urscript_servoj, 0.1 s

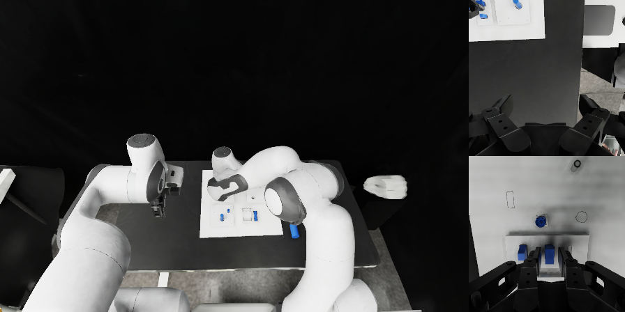R joints 11 33 17 -114 -17 145 -7, 533 40 39, 0 0 -100, 2 -100 0, 23. L joints 0 -40 -1 -153 0 112 45, 331 247 307, -2 1 -100, -100 1 2, 85. Camera -111 21 1093, 65 -3 -76, -2 -100 2
servoj([0.1980, 0.5785, 0.2959, -1.9891, -0.2902, 2.5292, -0.1146]) # right
rq_move(185) # right
servoj([-0.0037, -0.6967, -0.0152, -2.6625, 0.0008, 1.9534, 0.7840]) # left
rq_move(0) # left

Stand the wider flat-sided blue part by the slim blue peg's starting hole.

servoj([0.1980, 0.5785, 0.2959, -1.9891, -0.2902, 2.5275, -0.1146]) # right
rq_move(193) # right
